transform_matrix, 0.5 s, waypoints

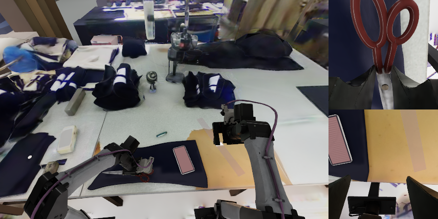R 271 -352 258, 50 0 -87, -2 -100 0, 86. L 223 108 68, -10 -36 -93, -98 20 3, 24. Camera -48 -41 853, 68 -5 -73, -8 -100 -1
right matrix: 0.865 -0.016 0.501 0.271 -0.016 -1.000 -0.005 -0.352 0.501 -0.004 -0.865 0.258; gripper: 0.086
left matrix: -0.174 -0.979 -0.102 0.223 -0.910 0.200 -0.364 0.108 0.376 0.029 -0.926 0.068; gripper: 0.024

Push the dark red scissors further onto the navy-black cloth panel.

right matrix: 0.865 -0.015 0.501 0.271 -0.015 -1.000 -0.005 -0.352 0.501 -0.003 -0.865 0.258; gripper: 0.087
left matrix: -0.046 -0.999 -0.017 0.263 -0.912 0.049 -0.408 0.074 0.408 -0.004 -0.913 0.041; gripper: 0.000
